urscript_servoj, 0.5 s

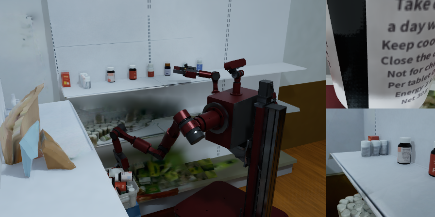R joints 157 -106 -89 -105 30 78 -11, 565 -36 126, 72 67 15, 68 -73 1, 92. L joints -129 -104 64 -79 18 116 -55, 546 442 -487, -6 -20 -98, 96 -28 0, 74. Torso joints 386. Base. Camera -920 1466 605, 69 -64 -34, -68 -73 0
servoj([2.7356, -1.8455, -1.5579, -1.8258, 0.5233, 1.3584, -0.1891]) # right
rq_move(1) # right
servoj([-2.2435, -1.8196, 1.1146, -1.3830, 0.3085, 2.0318, -0.9567]) # left
rq_move(51) # left
set_torso([0.386])
set_base([0.000, 0.000, 0.0000])

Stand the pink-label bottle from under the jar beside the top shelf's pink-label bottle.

servoj([-2.2433, -1.8143, 1.1135, -1.3658, 0.3002, 2.0128, -0.9576]) # left
rq_move(200) # left
set_base([0.000, 0.000, -0.0006])
